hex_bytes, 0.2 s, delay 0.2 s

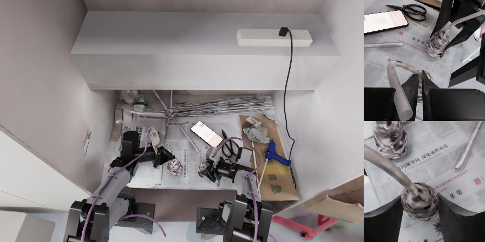R 113 919 325, -79 46 42, 48 1 88, 50. L -30 844 348, 94 24 25, 31 -22 -93, 4. Camera 977, 1 85 53, 100 -1 0

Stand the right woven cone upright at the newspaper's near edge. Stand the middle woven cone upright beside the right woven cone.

800800800800800800E7B8068027FC800800800FFF
